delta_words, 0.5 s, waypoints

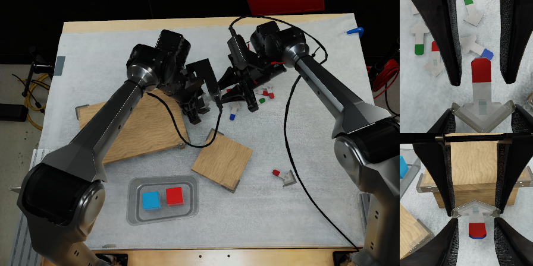R 30 724 376, -84 47 -27, -27 7 96, 29. L -13 737 364, 48 88 8, 27 -6 -96, 44. Camera 837, -2 93 36, 100 2 0

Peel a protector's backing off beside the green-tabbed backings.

R right 4 up 2 away 1 tipaway 0 close 29 L right 0 tipaway 0 close 43
